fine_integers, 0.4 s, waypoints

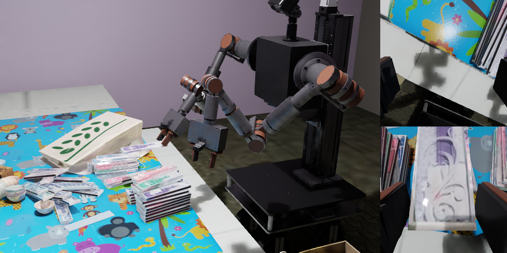R 514 -115 199, 64 6 -77, 11 -99 1, 49. L 478 293 266, 17 6 -98, 47 -88 3, 72. Camera 1034 1674 946, -32 -88 -34, -94 34 0
51437,-11541,19885,-29218,-1594,-10594,4940,47841,29256,26605,-30187,-7633,-2738,7188

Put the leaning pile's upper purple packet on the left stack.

45735,-1141,20556,-28870,-2682,-10447,3908,48919,17826,27851,-30651,-5534,-2090,7186
